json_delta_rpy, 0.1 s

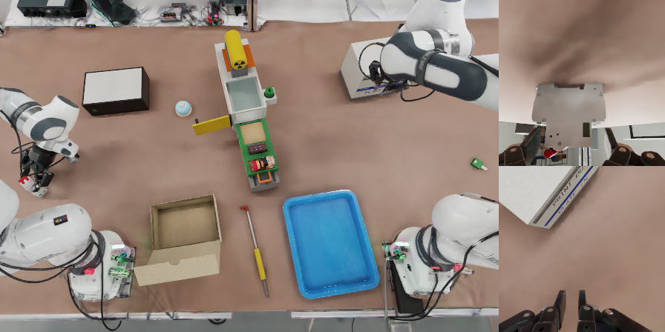R 468 -392 254, 0 0 -100, -61 -79 0, 15. L 232 810 59, -62 57 -53, -68 -74 0, 68. Camera -86 18 1053, 35 1 -94, -1 -100 -1

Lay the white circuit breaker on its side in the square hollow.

{"right": {"grip": 0.17}, "left": {"position": {"x": 0.6, "y": 0.0, "z": 0.0}, "grip": 0.32}}
